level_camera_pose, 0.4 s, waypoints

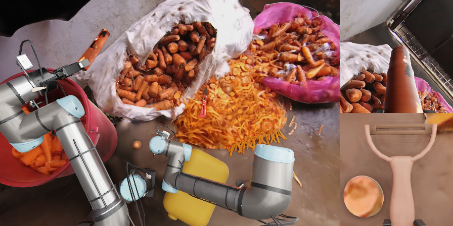R -61 1176 87, 0 100 0, 89 0 -46, 24. L -302 605 339, 66 37 65, 66 -70 -27, 42. Camera 1226, -1 97 26, 100 1 0
R485794272500600500589500454024 L424651335566537565566430473042

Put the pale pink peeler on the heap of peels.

R463772284469595494583524450000 L424651335566537565566430473002
